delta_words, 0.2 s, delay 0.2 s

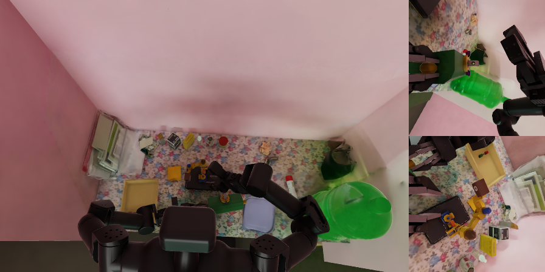R 40 1146 265, -54 81 25, 52 9 85, 31. L 11 1254 145, 98 5 18, 19 -39 -90, 18. Camera 1399, 0 92 40, 100 -1 0

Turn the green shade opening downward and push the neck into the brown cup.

R left 37 up 6 away 40 tipaway 4 ccw 11 tipleft 5 open 1 L left 20 up 7 away 15 tipnear 13 cw 2 tipright 2 close 18
